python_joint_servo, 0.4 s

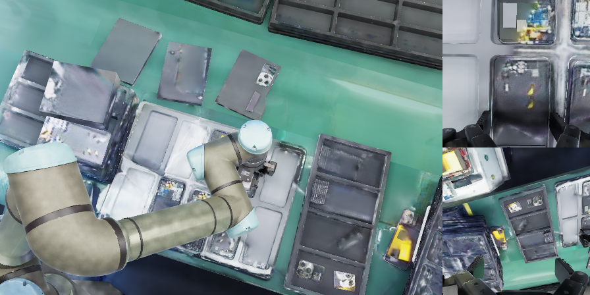R joints 45 -127 110 -94 -71 -42, 374 -327 422, 47 0 -88, -2 100 -1, 88. L joints 57 -58 97 -130 -90 -50, 600 44 14, 0 0 -100, -32 95 0, 73. Camera 295 -78 1383, 22 15 -96, 58 -82 0
right.servo_j([0.791, -2.208, 1.914, -1.646, -1.239, -0.727])
right.gripper.move(0.088)
left.servo_j([1.001, -1.020, 1.701, -2.267, -1.577, -0.877])
left.gripper.move(0.073)

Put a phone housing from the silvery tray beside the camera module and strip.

left.servo_j([1.002, -1.016, 1.695, -2.256, -1.581, -0.875])
left.gripper.move(0.067)
